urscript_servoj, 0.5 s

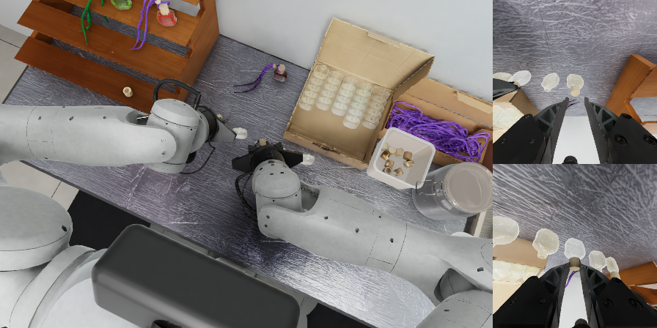R joints -35 -56 -13 -118 -90 -13 62, 343 43 51, 56 32 -76, -50 87 -1, 17. L joints 64 -29 -27 -132 75 -18 -73, 342 164 84, 50 0 -87, 0 100 0, 32. Camera 115 -17 823, 21 10 -97, 41 -91 0
servoj([-0.6176, -0.9807, -0.2342, -2.0513, -1.5686, -0.2315, 1.0838]) # right
rq_move(201) # right
servoj([1.1197, -0.5087, -0.4732, -2.3050, 1.3086, -0.3180, -1.2717]) # left
rq_move(156) # left

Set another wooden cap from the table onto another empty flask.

servoj([-0.6205, -0.9790, -0.2349, -2.0510, -1.5694, -0.2311, 1.0805]) # right
rq_move(152) # right
rq_move(154) # left
